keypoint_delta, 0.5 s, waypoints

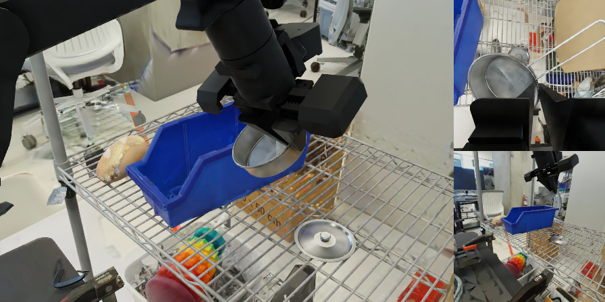R 78 260 429, 43 88 19, 71 -20 -68, 4. Camera 509, 0 54 84, 100 0 0

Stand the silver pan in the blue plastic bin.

R402558634496495520497487553
